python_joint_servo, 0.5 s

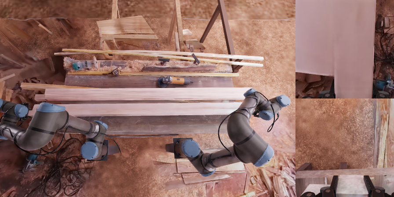R joints -142 -113 -94 -64 92 39, 276 -909 108, -1 1 -100, -100 1 1, 41. L joints -16 -110 -100 -59 90 165, 289 878 109, 0 0 -100, -100 1 0, 45. Camera 9 -29 1357, 30 -3 -95, -2 -100 2
right.servo_j([-2.471, -1.979, -1.649, -1.109, 1.599, 0.672])
right.gripper.move(0.041)
left.servo_j([-0.272, -1.917, -1.750, -1.025, 1.564, 2.873])
left.gripper.move(0.045)

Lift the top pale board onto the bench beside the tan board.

right.servo_j([-2.487, -1.970, -1.732, -1.025, 1.600, 0.657])
right.gripper.move(0.002)
left.servo_j([-0.237, -1.947, -1.780, -0.957, 1.561, 2.909])
left.gripper.move(0.004)
